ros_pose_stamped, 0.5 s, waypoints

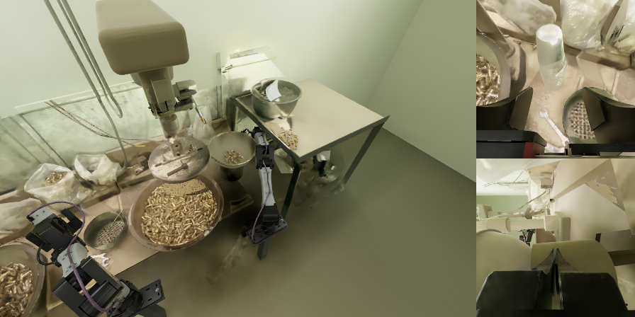R 524 -393 109, 46 87 -16, -1 -17 -99, 0. L 354 498 200, 86 42 -29, 44 -90 0, 87. Camera -324 30 999, 61 -34 -72, -48 -88 0
right_pose: {position: {x: 0.5242, y: -0.3926, z: 0.1090}, orientation: {x: -0.744, y: 0.158, z: -0.180, w: 0.624}}
right_gripper: {position: 0.0000}
left_pose: {position: {x: 0.3541, y: 0.4980, z: 0.2001}, orientation: {x: -0.784, y: -0.182, z: -0.578, w: 0.135}}
left_gripper: {position: 0.0870}

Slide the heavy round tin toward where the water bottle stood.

right_pose: {position: {x: 0.5107, y: -0.3699, z: 0.0911}, orientation: {x: -0.728, y: 0.193, z: -0.108, w: 0.649}}
left_pose: {position: {x: 0.3540, y: 0.4983, z: 0.1995}, orientation: {x: -0.784, y: -0.186, z: -0.577, w: 0.136}}
